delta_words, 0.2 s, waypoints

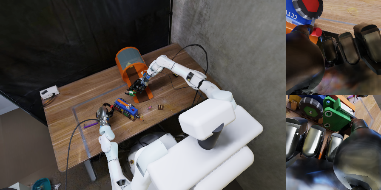R -103 1087 757, -89 20 -41, -13 -97 -20, 20, tips 36 -142 242, 38 -171 241, 32 -137 143, 51 -142 133, 63 -143 118. L -238 1120 632, 39 64 66, -85 -4 53, 14, tips -38 153 232, -39 176 232, -17 148 143, 1 156 132, 19 160 122. Camera 1249, 0 83 55, 100 0 0

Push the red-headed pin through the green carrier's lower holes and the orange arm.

R left 64 up 8 near 15 tipnear 6 cw 5 tipleft 4 close 20i500500500m500500500 L right 1 down 1 tipaway 0 close 14l500500500
